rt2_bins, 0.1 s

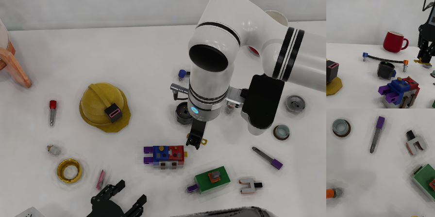R 343 -78 106, 0 0 -100, -88 48 0, 11. L 256 69 58, 62 -71 -34, -66 -70 26, 52. Camera 98 21 775, 43 -5 -90, -12 -99 0

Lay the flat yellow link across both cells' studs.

0 128 139 129 127 129 123 255 128 128 128 128 128 128 41
